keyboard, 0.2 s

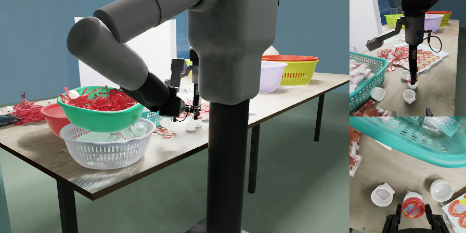R 94 333 1285, 0 100 0, 26 1 97, 43. L 34 270 1104, 22 34 91, 97 0 -23, 57. Camera 384, 0 26 97, 100 0 0

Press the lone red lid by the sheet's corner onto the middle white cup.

R> f4 x43
